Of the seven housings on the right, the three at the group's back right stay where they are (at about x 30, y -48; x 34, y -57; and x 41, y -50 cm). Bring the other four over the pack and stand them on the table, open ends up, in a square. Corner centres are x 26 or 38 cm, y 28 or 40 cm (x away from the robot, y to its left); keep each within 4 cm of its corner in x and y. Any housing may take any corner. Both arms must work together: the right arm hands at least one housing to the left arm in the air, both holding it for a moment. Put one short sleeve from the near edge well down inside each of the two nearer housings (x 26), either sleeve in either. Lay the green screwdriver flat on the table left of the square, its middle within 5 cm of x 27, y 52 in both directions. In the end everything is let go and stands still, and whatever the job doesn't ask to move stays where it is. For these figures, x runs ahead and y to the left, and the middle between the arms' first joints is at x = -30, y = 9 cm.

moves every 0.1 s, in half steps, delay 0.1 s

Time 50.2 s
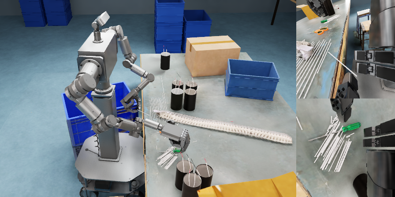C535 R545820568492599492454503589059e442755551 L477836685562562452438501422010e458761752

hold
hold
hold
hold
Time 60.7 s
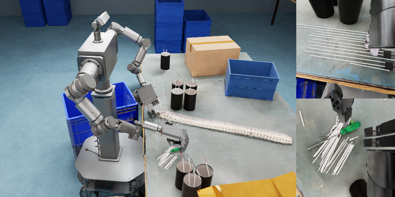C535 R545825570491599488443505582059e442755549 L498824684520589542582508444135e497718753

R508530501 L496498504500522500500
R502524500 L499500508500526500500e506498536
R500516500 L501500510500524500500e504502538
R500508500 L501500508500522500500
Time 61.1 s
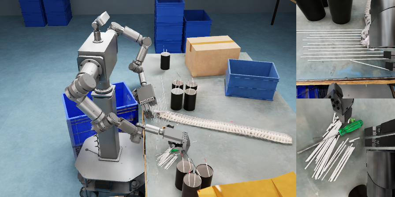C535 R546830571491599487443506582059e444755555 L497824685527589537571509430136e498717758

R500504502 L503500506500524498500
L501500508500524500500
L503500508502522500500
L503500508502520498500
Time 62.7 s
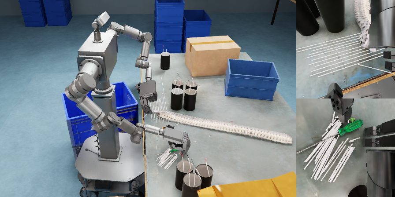C535 R546831571491599486443506582059e444755557 L502818693535588531552509415135e498713773

hold
hold
R500502498500500502495 L500506500
R500502498500500502495 L500512498
R502502498500500500485 L502518498
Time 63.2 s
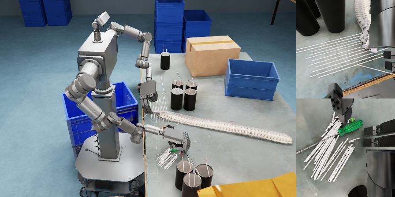C535 R546831571490599486442506581056e444755557 L502820693535588531552509415135e498715773

R504506496500500500486 L502524500
R503508494498500500484 L500522500e494524503
R504506496498500500488 L500516500e495520505
R502504498500500500481 L500510500
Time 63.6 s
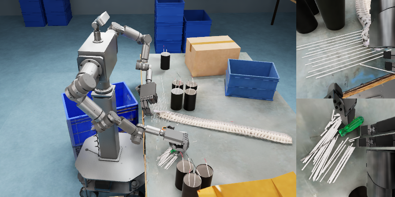C535 R547832570490599487443505582030e445755559 L502824692535589530552509415135e497718773

R500502500500500500483 L500506500
hold
R500498500
R500488498
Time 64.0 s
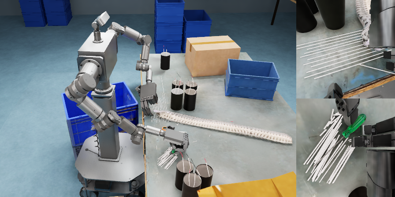C535 R547833570490599486442506581015e445754558 L502824692535589530552509415136e497719773

R500478498
R500468500
R502460500
R502470500
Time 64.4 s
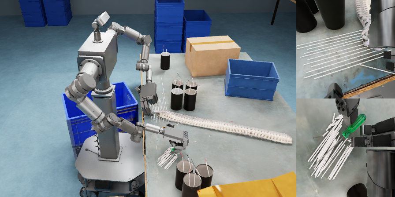C535 R546827571490598486442506581015e444754553 L502824692535589530552509415136e497719773

R500482500
R500490500
hold
hold
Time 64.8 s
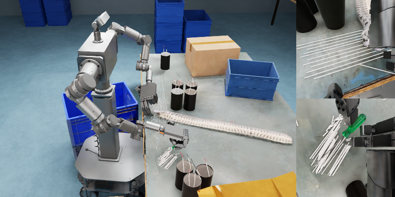C535 R546824571490599486442505581015e444754550 L502824692535589530552508415136e497719773

hold
hold
L500498500
L496498502
L494498503
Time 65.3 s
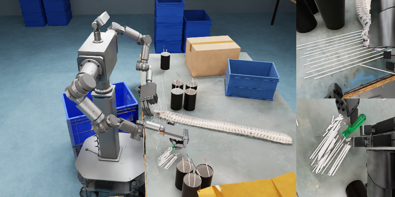C535 R546824571490599486442505581015e444754550 L502824692536588530552508415136e497719773

L495498505498506502500
L495498505498512500500
L501500506500518498500
L507500505500522500500
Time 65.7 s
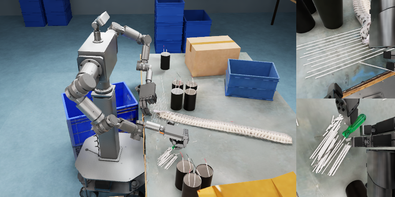C535 R546824571490599486442506581015e444754550 L501824694537589527545509411136e497718772

L511500505502526498500
L510500503502526498500
L510498501500526498500
L510500503500526500500
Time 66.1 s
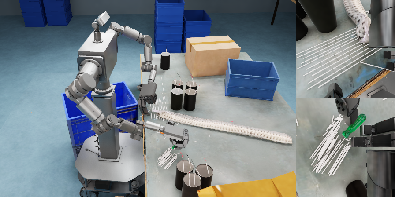C535 R546824571490599486442506581015e444754550 L503824695542589520527509404136e497718766

L510500503500522500500
L508502501500520498500
L504496500500512498500
L504492498500506500500
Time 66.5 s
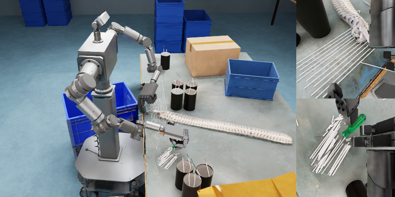C535 R546824571490599486442506581015e444754550 L505824695545588514514509401136e497718761

L499480490498500498490
L492470483497494494490
L468480465490484487460e506484556
L449490445483476478460e496526583
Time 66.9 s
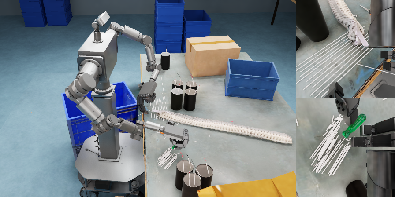C535 R546824571490599486442506581015e444754550 L503820690551585512518503402099e497718765

L457498439483472478460
L459506460489478489460
L436518455486476487478
L431528440482472480478
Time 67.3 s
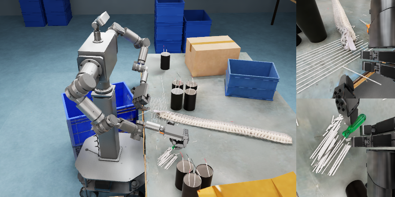C535 R546824571490599486442506581015e444754550 L494821681561579513533490406045e493731774

L413536428479468476481e460584418
L421538445486472480500e457578420
L440534467494478485500e457564443
L472512483498494496500
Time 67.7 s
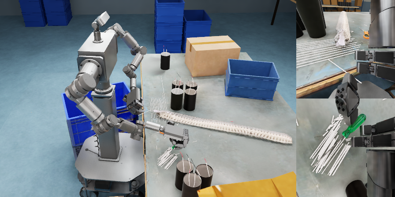C535 R546824571490599486442506581015e444754550 L482828671569571516546475415026e487742767

L492502497
hold
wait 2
L502506496
L505512493
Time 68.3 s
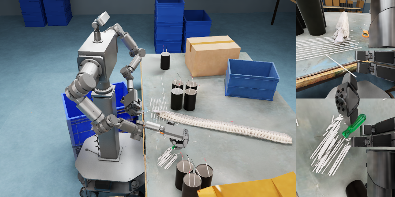C535 R546824571490599486442506581015e444754550 L482828670569571516546474415026e484745764

L505520491
L505526489
L503524492
L503520494
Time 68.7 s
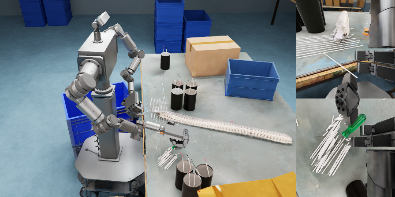C535 R546824571490599486442506581015e444754550 L483833668569571516547475415026e482748763

L502512496500500498495
L502506498500500498495
L500502498500500500486
L500500500500500500488
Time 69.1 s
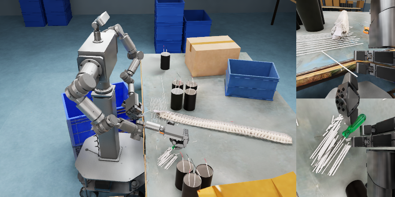C535 R546824571490599486442506581015e444754550 L483835667569570516546474415010e481749762

hold
hold
hold
hold
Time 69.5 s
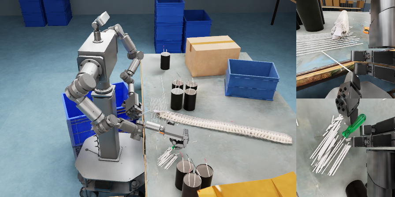C535 R546824571490599486442506581015e444754550 L483835667569570516546474415009e481749762

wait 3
L500494500
L500486500
L500466500
L500450500
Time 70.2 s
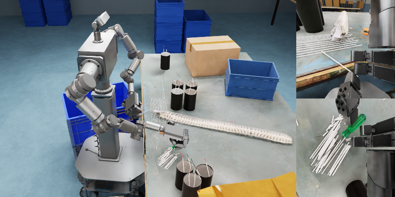C535 R546824571490599486442506581015e444754550 L483831667569570516546474415009e483747762

L500458498
L502472500
L500486500
hold
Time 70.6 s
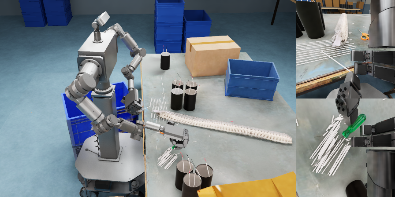C535 R546824571490599486442506581015e444754550 L483824667569571516546474415009e486743763

hold
hold
L507486505496498502500
L513470509495496505500
L537444528485488510500
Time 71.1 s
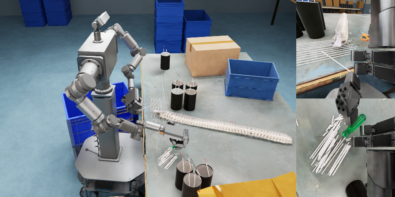C535 R546824571490599486442506581015e444754550 L484821668568572515547473416009e487741768

L562422545478482515500
L579416555474478517500
L584412561470476520500
L588414566470474520500e505440578
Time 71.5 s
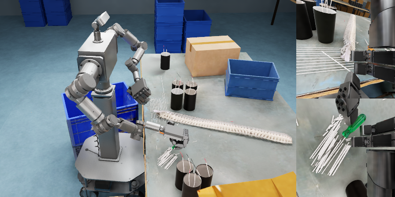C535 R546824571490599486442506581015e444754550 L499803678554584509564466432009e489733784

L588412564470474518500e505434562
L590410562472476515500
L586412563470476518500
L588410564468474520500
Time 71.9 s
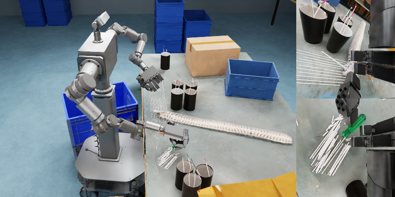C535 R546824571490599486442506581015e444754550 L517783691540592496581463454009e488721798

L592406568466472522500e494436537
L594428568462470522500e500452518
L594452568462470522500
L595472570459468527500
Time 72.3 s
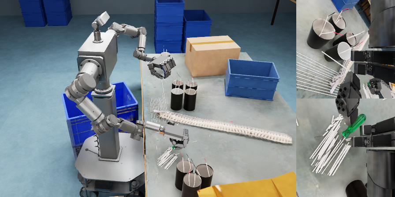C535 R546824571490599486442506581015e444754550 L537767705525594476594471483009e487713804

L597482571455464529500
L597484569459464527500e512500482
L592488568459466529500e519492474
L568488545470478520500
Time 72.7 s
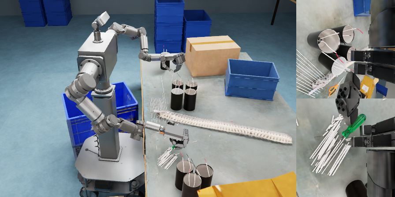C535 R546824571490599486442506581015e444754550 L558763721514586450598494517009e487714804

L543492527481486510500
L520496514491492505500
L505500505e507492491
Le507490491
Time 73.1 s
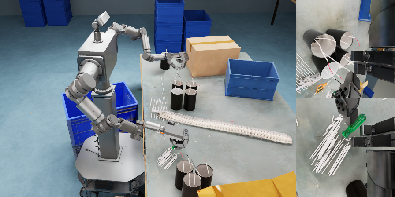C535 R546824571490599486442506581015e444754550 L564762725513582444597500524009e488714802

hold
hold
hold
R488500518500494500500 L500512500
R474500535500488500500 L500526498
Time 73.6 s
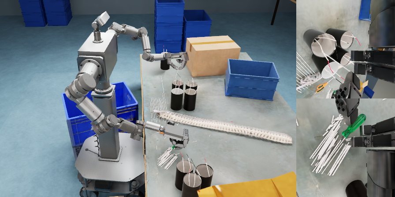C535 R546823572491599486441506580015e443755549 L564763725514582444597500524009e489715800

R452500568500478500500 L498552498
R432500594500470500500 L498572496e514540450
R421502604502466502500 L496578496e515544440
R420502610502464502500 L495574493
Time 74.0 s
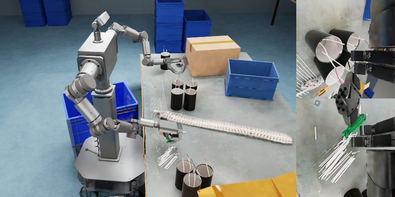C535 R533823591494599485425505566015e439757545 L564776725514581444597500524009e490723794

R425500603500466500500 L497568494
R429500599500468500500 L498570500
R426500605500466500500 L498552500e495540454
R422500608500466500500 L498538498e499526456
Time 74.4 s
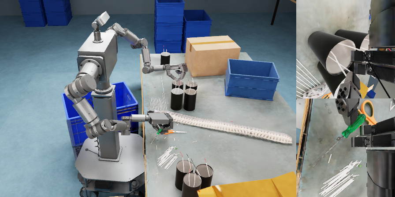C535 R517823612498599483411506545015e436758545 L563790725513582444597501524009e489733785

R422500608500466500500 L500522498
R424502607500466500500 L500506498
R441512597500474500500 L500500500500500500510
R454522590500482500500 L500498500500500500510
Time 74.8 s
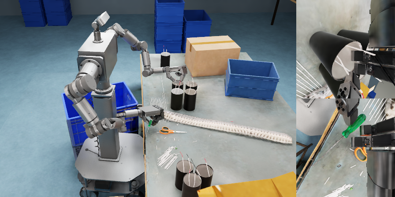C535 R502824635502599483403506523015e435760551 L563793724513582444597500524017e489735781

R473530564500492500500 L500496500500500500505
R487534542 L502492500
R494526521 L498474498e514470502
R499520506 L496456498502502500500e519452512
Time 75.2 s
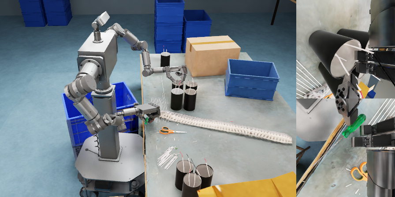C535 R498831645502599483402506520015e435760560 L563790723513581443597501524022e490732782

R500510500500498500507 L469456479510508497505
R500502500500498500507 L445462464516512496506
R498496500500500500516 L415480445522518497511
R498494500500500500513 L393494432528522497509
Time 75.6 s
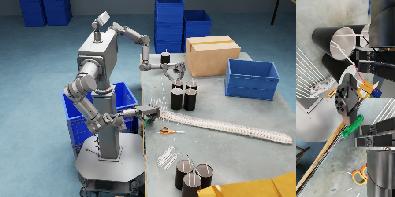C535 R497832646503599483402506518031e435760561 L552783716512587453599495515035e494722784

R500478500500500500519 L393496432528524497511
R502464496500502500514 L398496435526522497508
R501454470502508502512 L397500431526522495514
R500446444502512502508 L393504424528524497512
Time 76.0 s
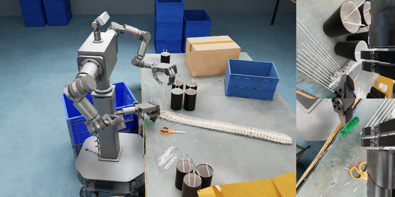C535 R498824643503599483402506520057e433761556 L529784702508596472600491497055e496715779

R501450405500522500500 L407522412528522497500
R500458381500528500500 L426538404524520497500e505522437
R499462369502530502500 L437552395522520497500e498536428
R497460371502530502500 L449560393522518497500
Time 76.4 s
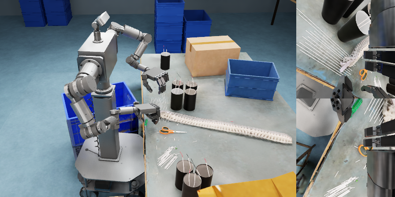C535 R498814620500599483408506539060e426761541 L512792681508599490597490480060e497716766

R498460375500528502500 L451562391522518497500
R500462381500526500500 L449562387522518497500
R500464381500526500500 L454560397520516496500
R500462379500528500500 L457556406518516498500
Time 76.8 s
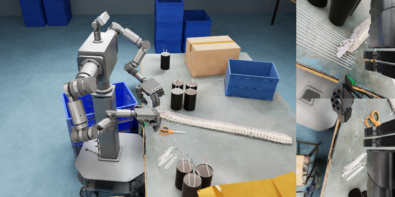C535 R499805593496599484418506557060e417758528 L502806659510599507594493465060e493724747

R500472409500520500500 L472558433514512498500
R500482446500512500500 L478558452508508499500
R499492474500506500500 L489546477
R500498496 L498532498
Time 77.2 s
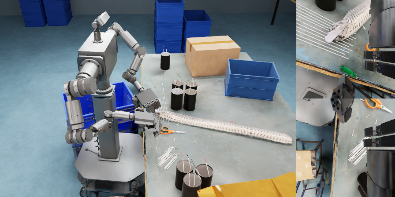C535 R499800579495599485425506566060e412755522 L497818648511598514591496458060e487730736

L500516500
L498504500
hold
hold
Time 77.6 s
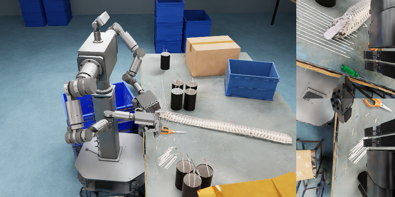C535 R499800579495599485425506566060e412755521 L497820648511598514591495459060e485733736

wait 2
L500510500
L500518496
L497532492500498500500
L497544488
L497540490
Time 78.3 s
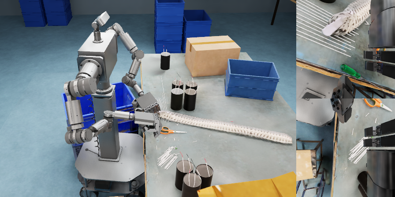C535 R499800579495599485425506566060e412755521 L497826646512598514591495459060e481737734

L497534494
L502522496500498500483
L504512498500500500483
L506508497500500500483e495514511
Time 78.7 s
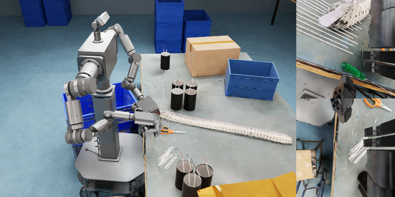C535 R499800579495599485425506566060e412755521 L497831645511598514591495459043e477742733

L508506497500500498487e495514509
L504506500500500500479
L502504500500500500482
L502498502500500500493
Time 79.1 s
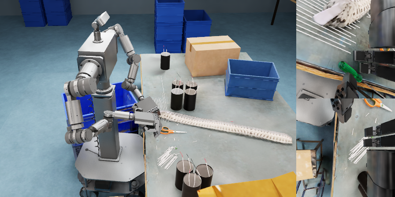C535 R499800579495599485425506566060e412755521 L497832644511598513591495459012e476743734

L502490502
L498472504
L498458504
L504454520
